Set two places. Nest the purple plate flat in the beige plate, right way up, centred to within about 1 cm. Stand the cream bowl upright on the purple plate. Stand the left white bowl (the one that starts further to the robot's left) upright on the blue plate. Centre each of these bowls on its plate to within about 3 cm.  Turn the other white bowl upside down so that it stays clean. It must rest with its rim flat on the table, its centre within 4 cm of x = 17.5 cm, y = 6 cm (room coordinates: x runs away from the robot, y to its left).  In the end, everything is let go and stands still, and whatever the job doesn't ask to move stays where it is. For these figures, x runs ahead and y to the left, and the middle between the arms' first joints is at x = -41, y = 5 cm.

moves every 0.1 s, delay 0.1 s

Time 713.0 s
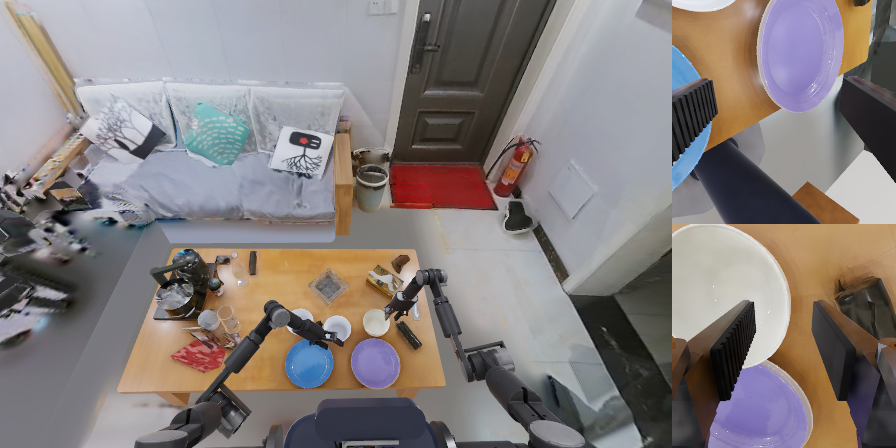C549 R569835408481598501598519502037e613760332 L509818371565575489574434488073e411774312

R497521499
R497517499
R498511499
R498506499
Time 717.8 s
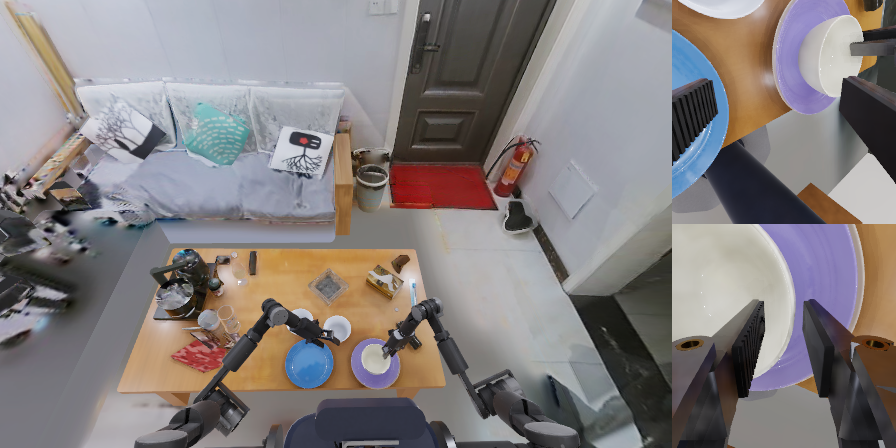C549 R563838370482598493591520536025e622775311 L504820374562578491577437490071e409773314

R510463505 L454509530501494510491
R519457505501500500537 L451509532501494510488
R527452503500500500537 L450510533500494511493e493489512
R524462504501501500539 L450509533501493511488e496489512
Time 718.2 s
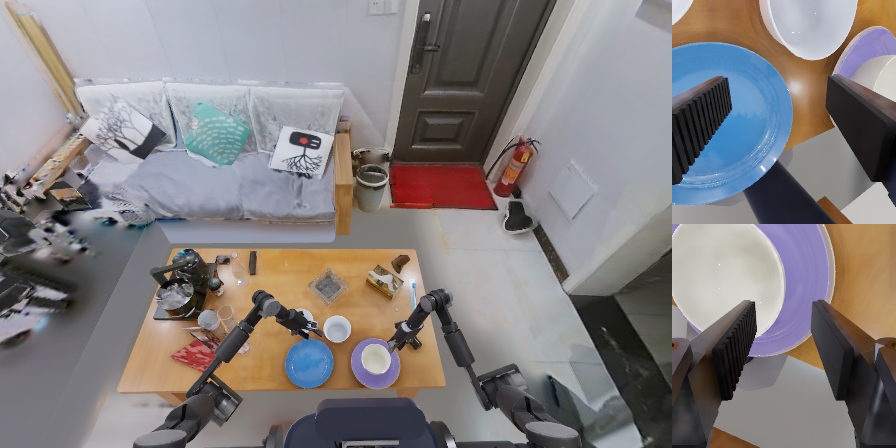C549 R568822370482598492591520536045e625772316 L484824386551586496586449497056e403769318

R518474505501501500520 L452508533501493510493
R509488502500500499510 L454508530500494510489
R503496502 L456508530501494510493
Re507497501 L464506525501496508491
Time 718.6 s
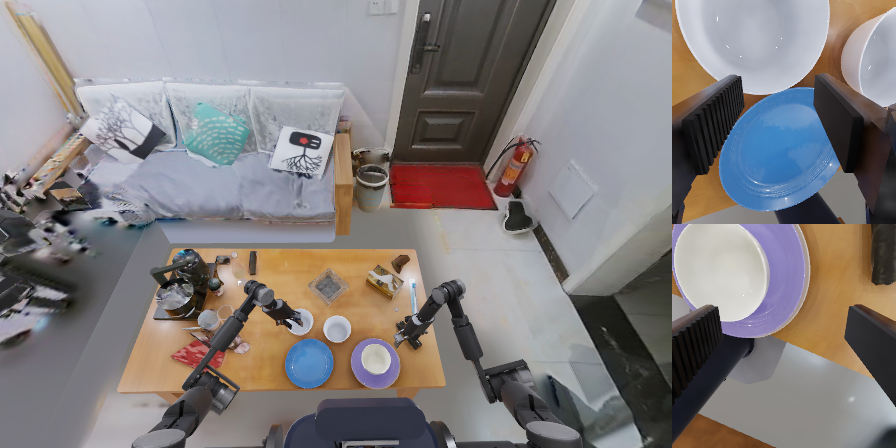C549 R574812371482598493592520535073e629769320 L465828399537593500593463506042e401764324

Re508497501 L471505519500497506500
L481502513500497504500
L488501508500498502500e503498502
L495501504e504501500
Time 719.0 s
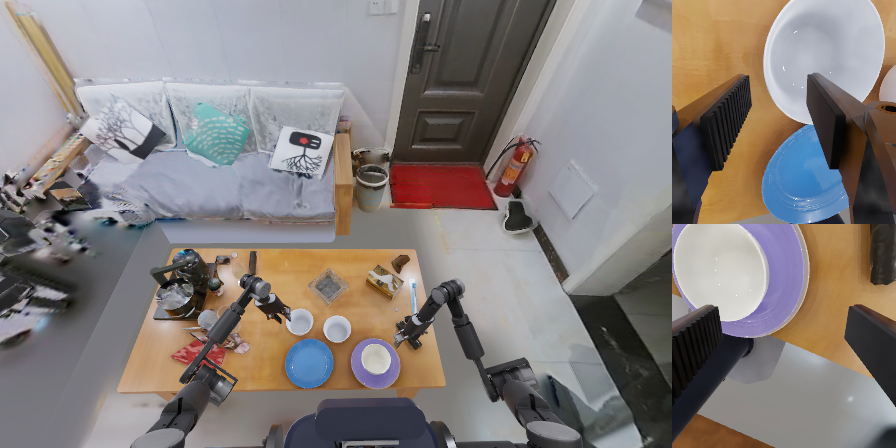C549 R574812371482598493592519535073e630768320 L453830405529596502595471510036e399760327

hold
hold
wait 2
L501503500
L501506500
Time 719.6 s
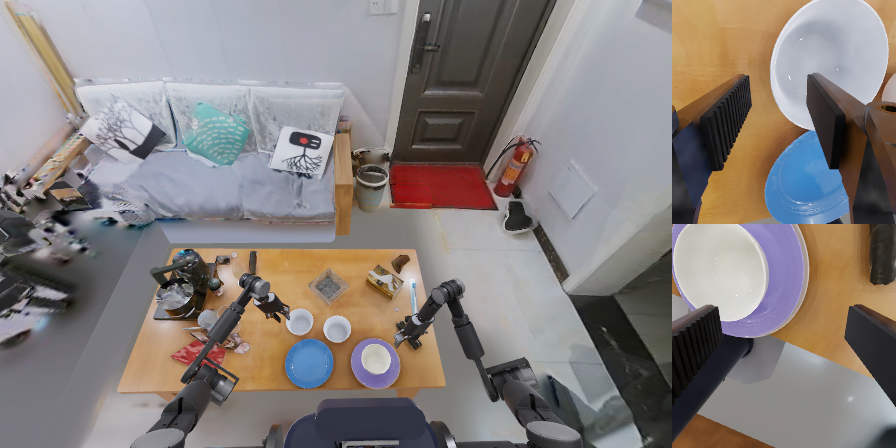C549 R574812371482598493592519535073e630768320 L453831406529596502595471511036e400760327

L503513500
L504519500
L505522500
L505523500
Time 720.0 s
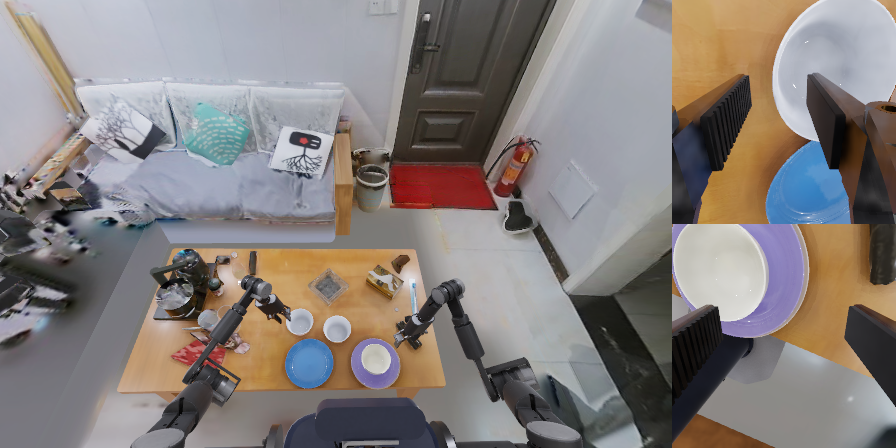C549 R574812371482598493592519535073e630768320 L454836407529596502595471511036e402760327

L505519499
L504515499
L503509499
L502506499
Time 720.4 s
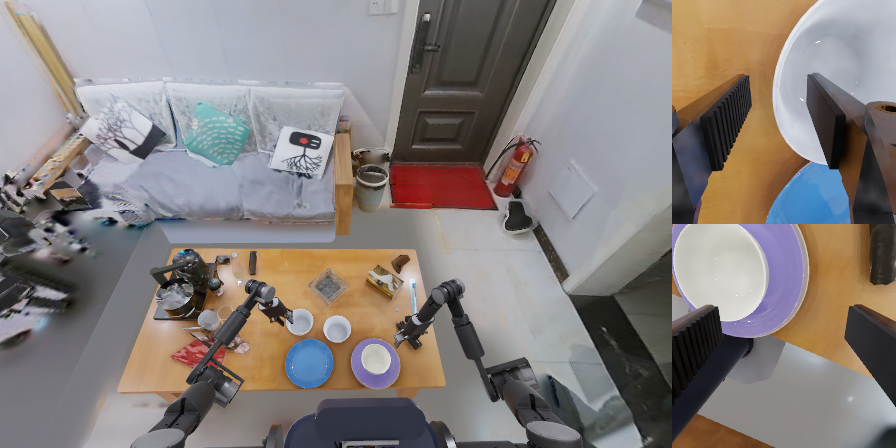C549 R574812371482598493592519535073e630768320 L455843407529596502595471511036e404761327

L501503500500500500464
L500501499500500500464
L500501499500500500476
hold
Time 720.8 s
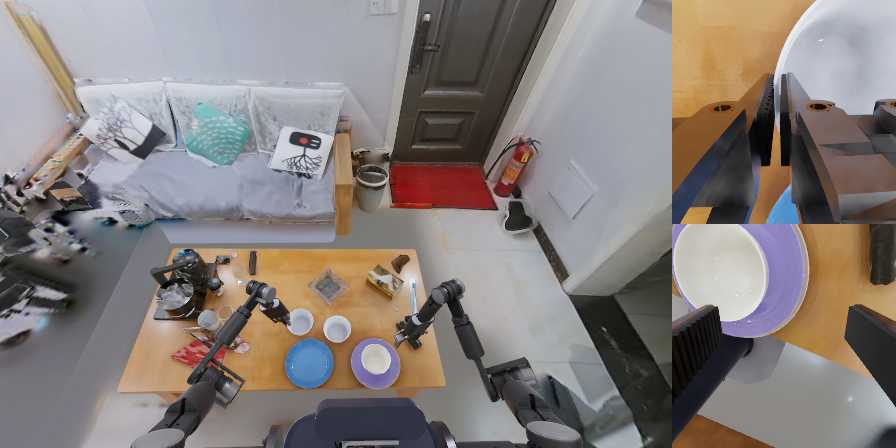C549 R574812371482598493592519535073e630768320 L456844407529596502595471511003e405762327

hold
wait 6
L500494500
L500488500
L502476499500501500498
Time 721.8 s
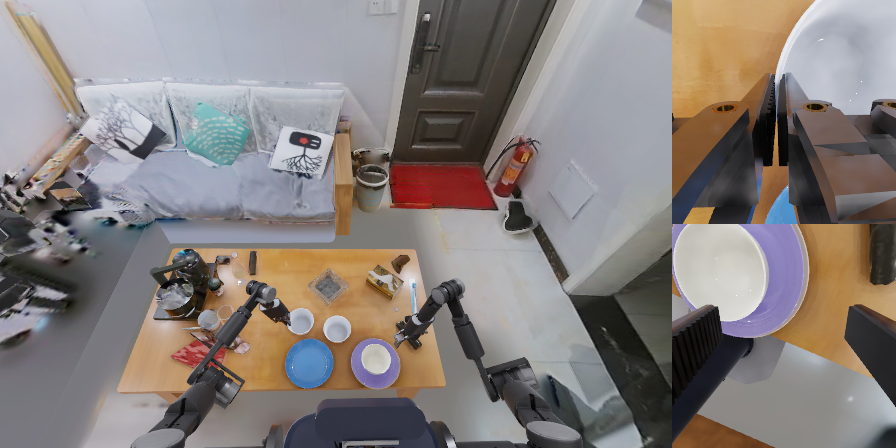C549 R574812371482598493592519535073e630768320 L456843407529596502595471510002e404762326

L502468496500502500498
L508473480501508500498
L513483463501514500498
L518493448500518500498
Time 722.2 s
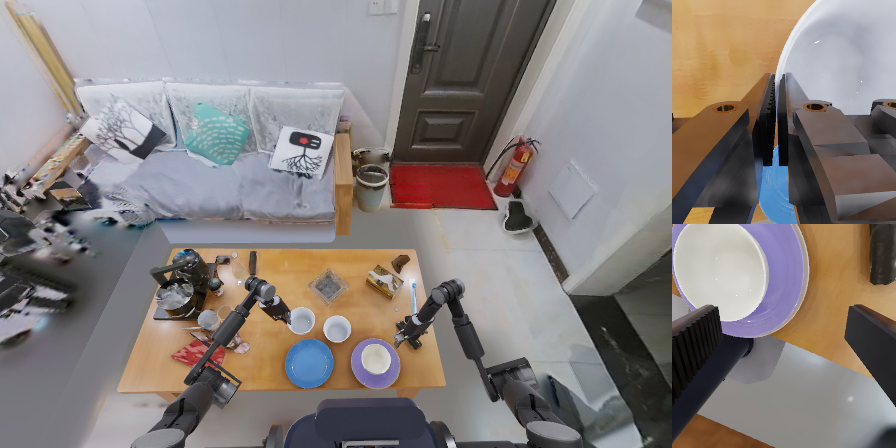C549 R574812371482598493592519535073e630768320 L459832401529596500596471503002e402762325

L521498441500520500498e500522475
L520503442500519500498e503522475
L521505447500517499498
L513516466500511499498
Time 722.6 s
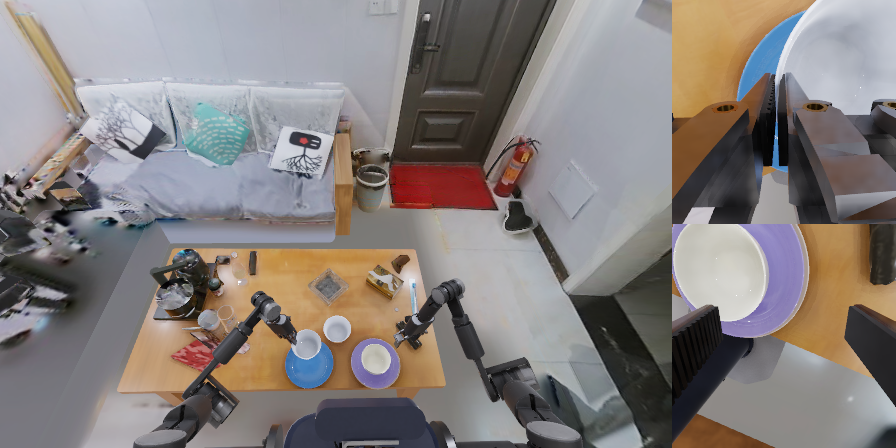C549 R574812371482598493592519535073e630768320 L467831378528596492593471477002e401770317

L506526484500505500498
L501525493
L500520497
L499513499
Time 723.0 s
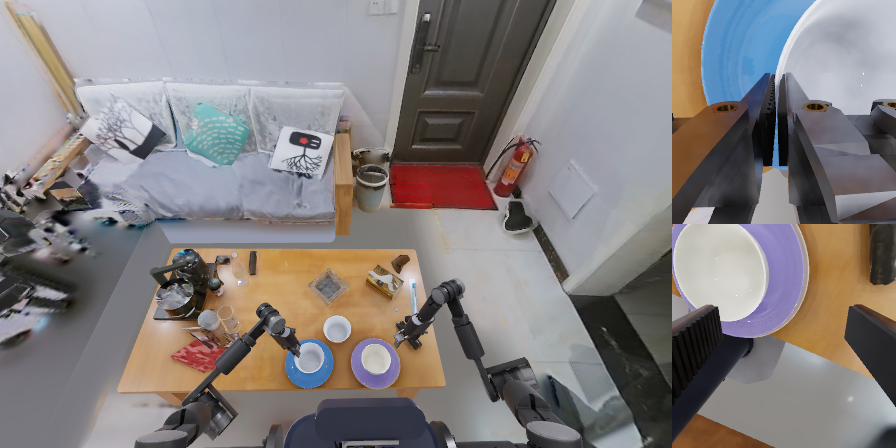C549 R574812371482598493592519535073e630768320 L469840371527596490591471469002e401773312

L499508499
L500503500500500500524
L500501501500500500524
L500500500500500500520
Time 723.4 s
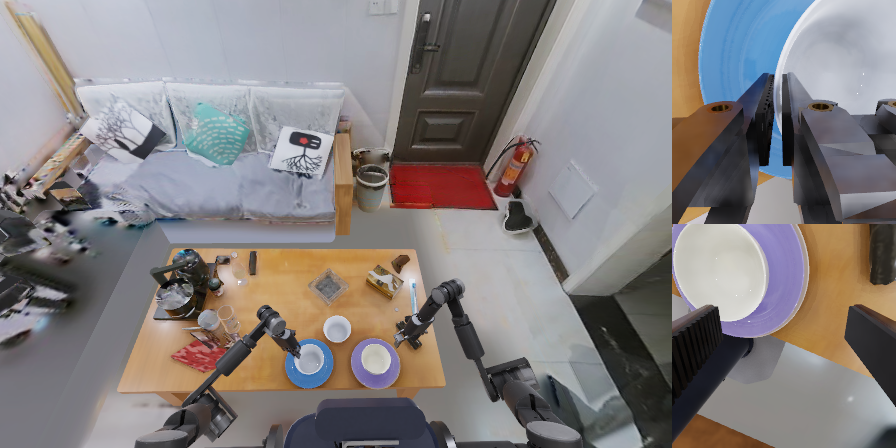C549 R574812371482598493592519535073e630768320 L469843371527596490591471470013e402774311

hold
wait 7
L500497501
L499494501
L496486502
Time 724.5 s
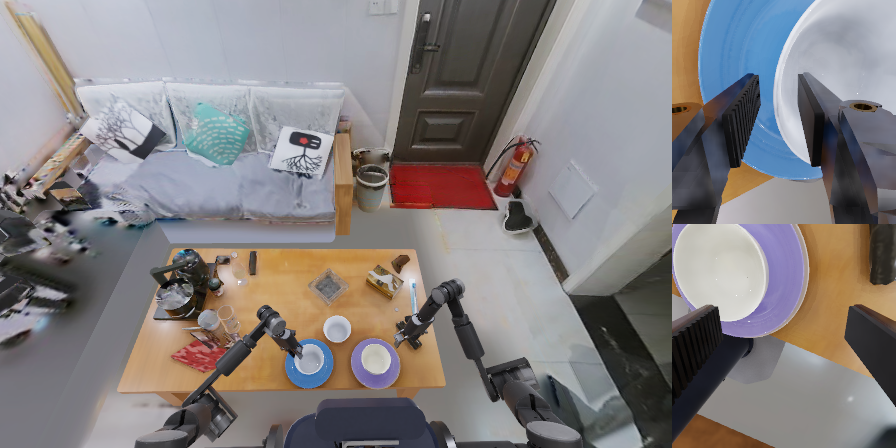C549 R574812371482598493592519535073e630768320 L469843371527596490591471469024e401774311

L494480503
L496476506502501499500
L500474508504502499500
L512479514509504498500
